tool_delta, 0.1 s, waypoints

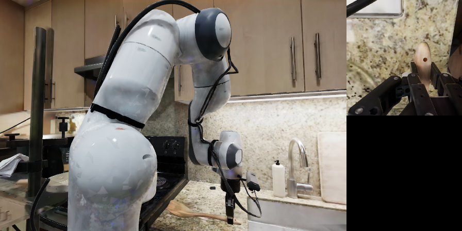R 221 391 679, 0 100 2, -37 2 -93, 23. Camera 460, 0 -3 100, 100 2 0

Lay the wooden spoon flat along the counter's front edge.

R502492550498502501477
